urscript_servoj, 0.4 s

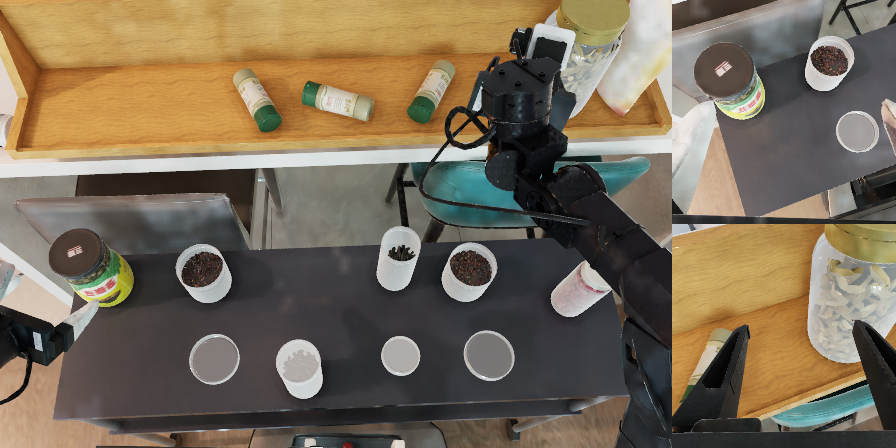R joints 25 115 -99 6 -38 16, 498 -209 228, 93 -25 -27, -26 -96 -3, 69. L joints 33 70 -49 31 -37 35, 226 366 138, 78 -23 -57, -29 -96 0, 99. Camera 6 15 776, 45 1 -89, 2 -100 -1
servoj([0.4349, 2.0047, -1.7285, 0.1121, -0.6636, 0.2719]) # right
rq_move(82) # right
servoj([0.5799, 1.2141, -0.8593, 0.5481, -0.6403, 0.6133]) # left
rq_move(5) # left

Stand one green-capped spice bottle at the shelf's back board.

servoj([0.6351, 2.3058, -2.0400, 0.2904, -0.8804, 0.4827]) # right
rq_move(84) # right
rq_move(2) # left
